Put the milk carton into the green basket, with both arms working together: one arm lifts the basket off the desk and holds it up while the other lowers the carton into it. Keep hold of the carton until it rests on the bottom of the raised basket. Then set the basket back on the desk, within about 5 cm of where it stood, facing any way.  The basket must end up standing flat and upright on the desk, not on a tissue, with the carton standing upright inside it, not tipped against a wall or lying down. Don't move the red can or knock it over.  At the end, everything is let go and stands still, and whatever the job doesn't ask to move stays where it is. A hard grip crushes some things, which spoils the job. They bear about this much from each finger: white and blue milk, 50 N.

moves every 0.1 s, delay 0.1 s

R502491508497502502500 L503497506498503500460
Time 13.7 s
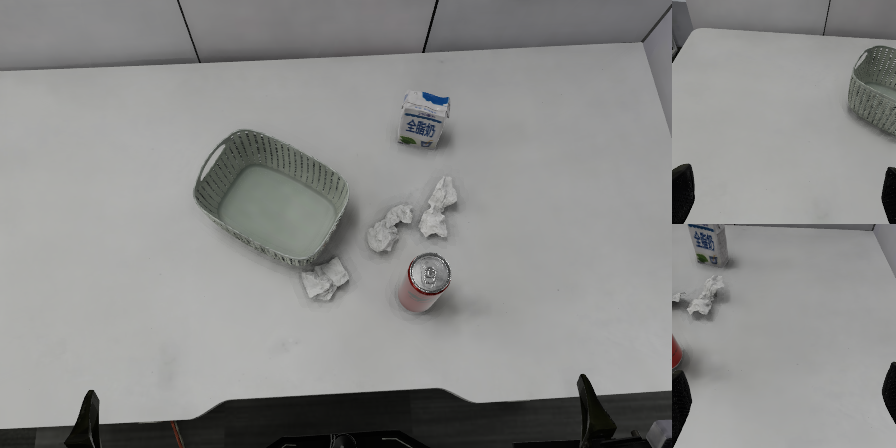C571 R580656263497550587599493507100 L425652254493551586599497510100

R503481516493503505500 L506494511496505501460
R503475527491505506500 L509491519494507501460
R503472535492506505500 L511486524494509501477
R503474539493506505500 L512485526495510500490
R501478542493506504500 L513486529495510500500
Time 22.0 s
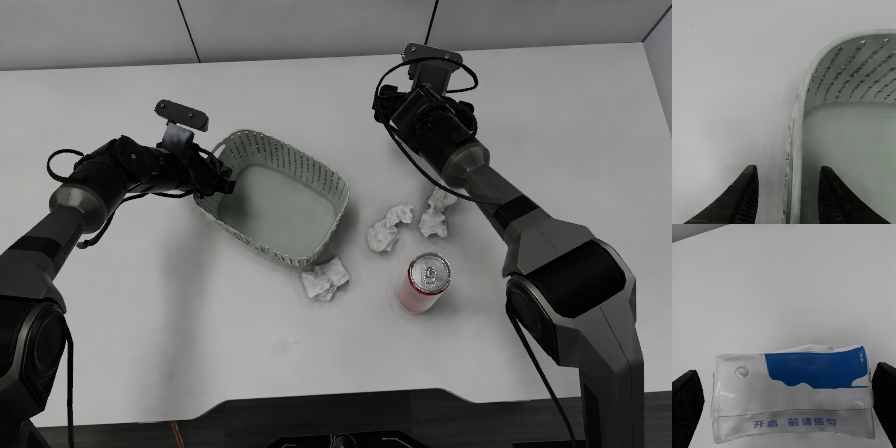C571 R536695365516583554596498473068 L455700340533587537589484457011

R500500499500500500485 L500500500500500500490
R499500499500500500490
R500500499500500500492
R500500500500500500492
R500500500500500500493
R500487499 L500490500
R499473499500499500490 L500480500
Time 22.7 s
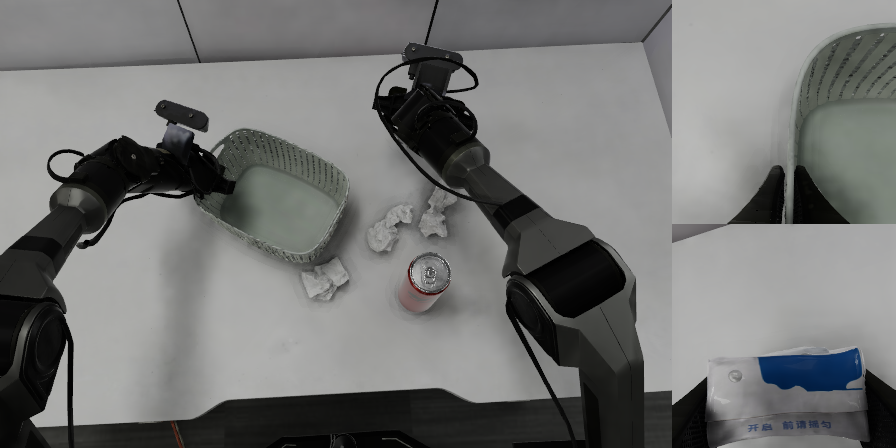C571 R536695365517583553596498473060 L455700340533587536589485456003

R495453495501493500490 L503467500500502500497
R491433493503488500490 L506453501500503499497
R486426493505484502490 L516454503501507499497
R483429493505482502490 L524461502501509499497
R483442493504483502490 L526472501501509500497
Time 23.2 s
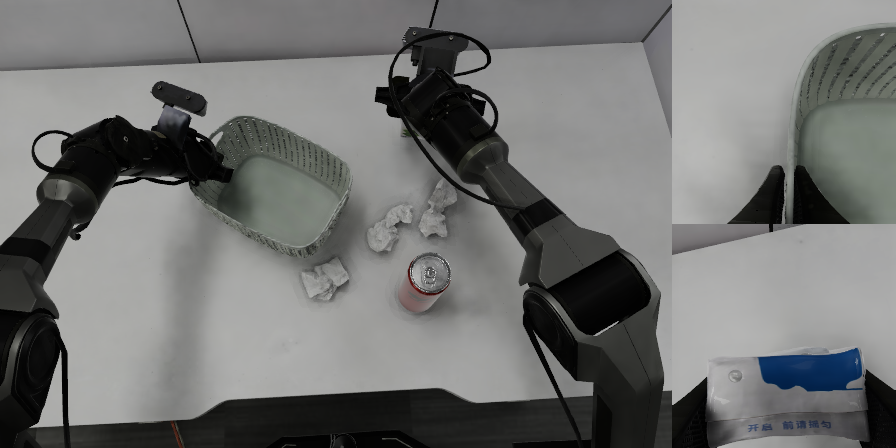C571 R534677362508583555599497489060 L459687341536587533585484450003

R483447491504483502490 L526480500500509500497
R482447489504482502490 L525485501500509500497
R483448490504484502490 L521490501499508500497
R480446488505482503490 L513494500499505500498
R478445486505481503490 L506496500
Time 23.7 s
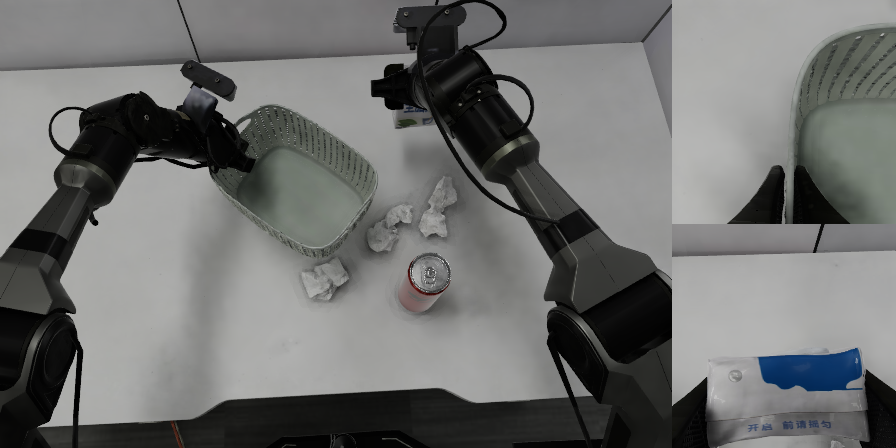C571 R528664358495583556599498511060 L468683342539587529580484441003

R480453487505483503490 L502497500
R476454484505482503490 L501497501
R472455480505481503490 L501497501
R475461482504484503490 L501497501
R471463479505483503490 L501497500
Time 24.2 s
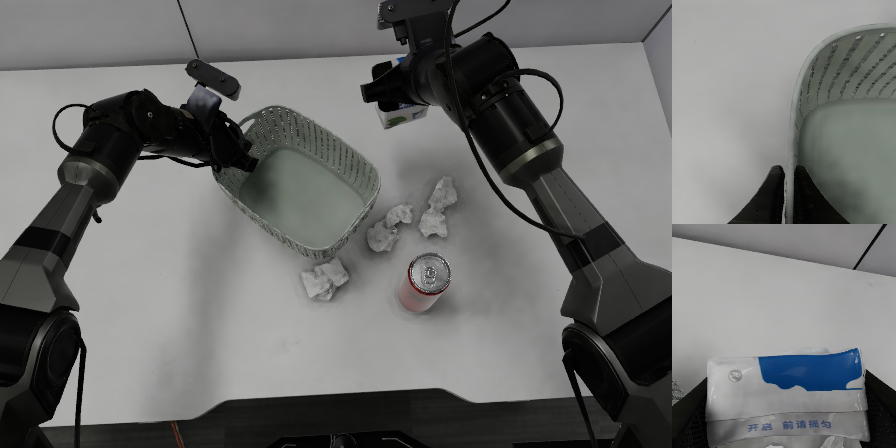C571 R520653352482582554594499533060 L468683342539587529579484441003

R468464476505481503490 L501498500
R472468479504483503490
R469472476504483503490
R466475473504483504490
R467476474504484504490
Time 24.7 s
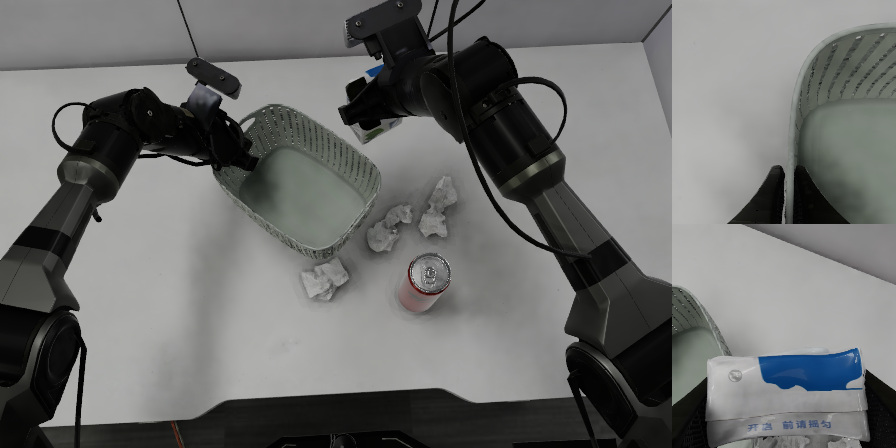C571 R510649344472582550586499551060 L468683342539587529579484441003

R465479471504483504490
R466482472503484504490
R469484474503486503490
R472484479503488504490
R477484482504490504490
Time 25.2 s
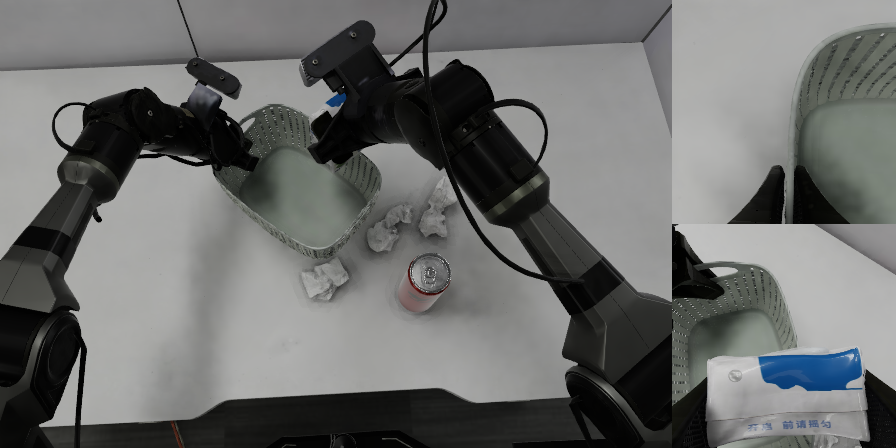C571 R498648334462582542574499568060 L468683342539587529579484441003

R481483485503491504490
R484483487504493504490
R485482489504494505490
R487482490503495505490
R487482491503495505490
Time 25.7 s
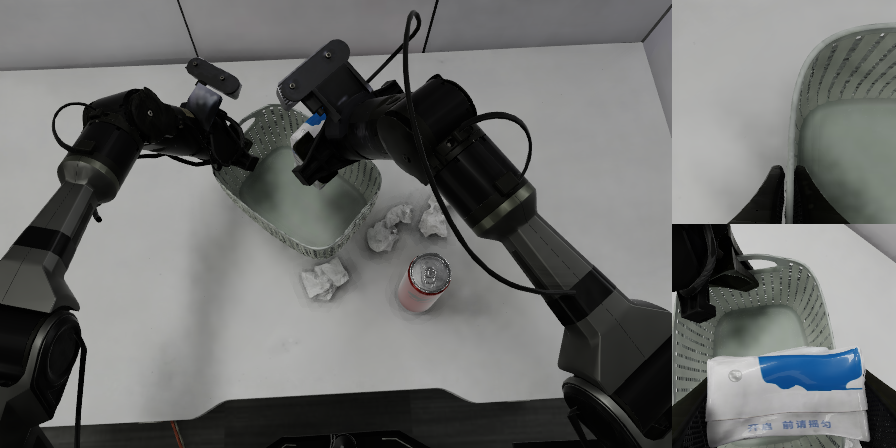C571 R494649330459583539569499572060 L468683342539587529579484441003

R487482491503495505490
R487482491504495504490
R489482493504496504490
R491482495503497504490
R494482497503498504490
